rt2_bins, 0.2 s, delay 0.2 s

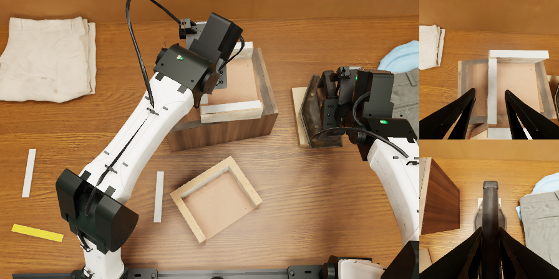R 382 -265 163, 61 1 -79, 3 -100 0, 26. L 434 42 238, 56 4 -83, 6 -100 -1, 50. Camera 27 23 907, 35 0 -94, -2 -100 -1

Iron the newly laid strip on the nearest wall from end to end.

0 129 128 113 128 126 128 255 128 128 128 128 128 128 117
